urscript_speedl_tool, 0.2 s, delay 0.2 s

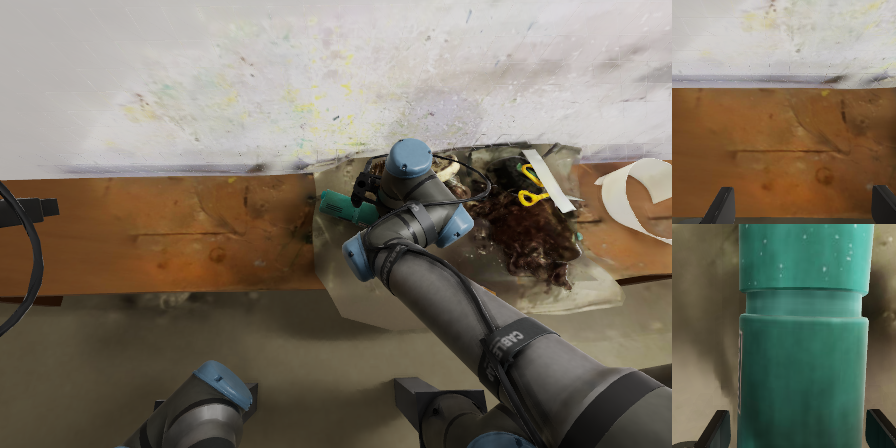R 134 733 274, 0 100 0, 33 1 94, 87. L -402 340 146, -1 87 49, 100 -1 4, 88. Camera 759, 1 94 35, 100 -1 0

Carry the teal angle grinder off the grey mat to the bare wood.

speedl(in_tool([0.000, 0.000, 0.000, 0.00, 0.00, 0.00]), a=5) # right
rq_move(116) # right
speedl(in_tool([0.000, 0.000, 0.000, 0.00, 0.00, 0.00]), a=5) # left
rq_move(0) # left
